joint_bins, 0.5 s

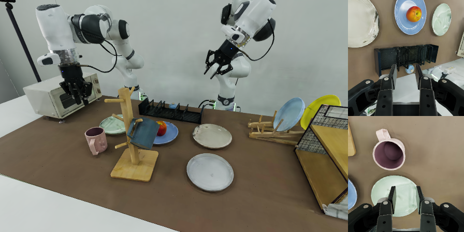R joints 11 30 2 -70 1 98 10, 683 -236 225, -3 2 -100, 5 -100 -2, 33. L joints 1 -28 -1 -133 -34 102 8, 408 272 309, 3 -54 -84, 4 -84 54, 34. Camera 1190 318 529, -83 -23 -51, -27 96 0

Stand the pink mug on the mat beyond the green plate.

128 127 128 127 128 128 128 93 128 128 128 128 128 128 128 98
